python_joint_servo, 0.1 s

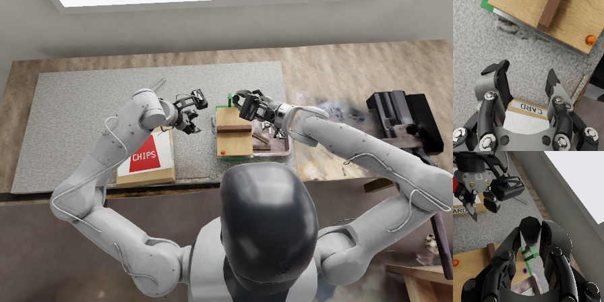R joints -123 45 146 -112 2 -4 4, 480 5 330, 55 81 -20, 78 -41 47, 25. L joints -24 -38 3 -92 -15 -27 -68, 477 159 166, 19 -46 -87, -92 -40 1, 45. Camera 57 57 1015, 34 -1 -94, -6 -100 -1
right.servo_j([-2.142, 0.794, 2.547, -1.948, 0.036, -0.062, 0.071])
right.gripper.move(0.025)
left.servo_j([-0.425, -0.657, 0.052, -1.608, -0.256, -0.469, -1.192])
left.gripper.move(0.045)

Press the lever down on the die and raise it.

right.servo_j([-2.212, 0.852, 2.620, -1.796, 0.211, -0.074, 0.130])
right.gripper.move(0.023)
left.servo_j([-0.433, -0.732, 0.062, -1.559, -0.265, -0.528, -1.182])
left.gripper.move(0.050)
